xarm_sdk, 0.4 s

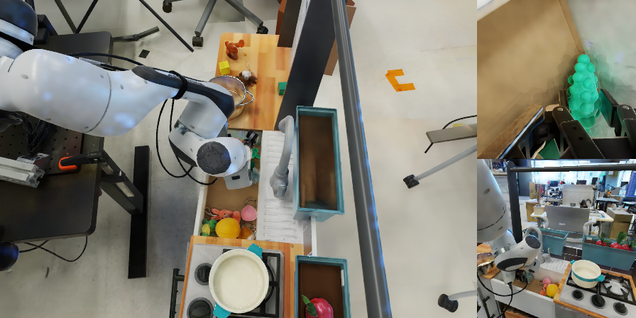R 705 0 -73, 25 48 -84, 58 62 53, 35. Camera 647 -460 779, 3 45 -89, 100 -8 -1
arm.set_servo_cartesian([705.0, -0.2, -73.0, 147.9, -7.1, 141.1])
arm.set_gripper_position(352)

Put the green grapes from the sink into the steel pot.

arm.set_servo_cartesian([695.7, -2.5, -59.0, 147.9, -7.2, 140.5])
arm.set_gripper_position(5)
